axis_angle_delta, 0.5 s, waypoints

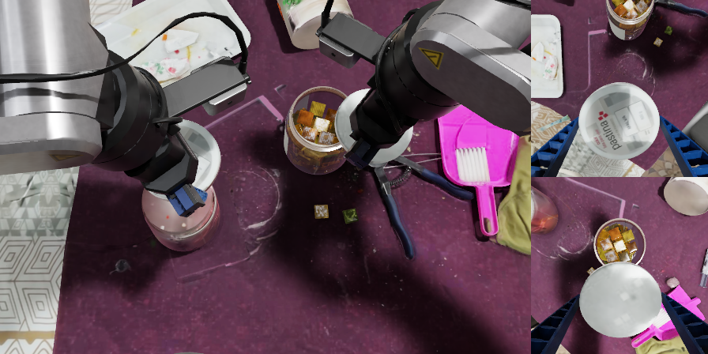R 436 -117 186, 8 16 -98, 86 -50 -1, 99. L 352 109 220, 18 -17 -97, -75 -66 -2, 97. Camera 149 -18 849, 30 4 -95, 12 -99 0

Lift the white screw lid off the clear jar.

right position: 0.7 1.2 -1.3; rotation: -0.07 0.04 1.00 0.4; gripper: 5.8
left position: -5.0 6.5 -4.1; rotation: 0.15 -0.08 -0.99 8.1; gripper: 5.6
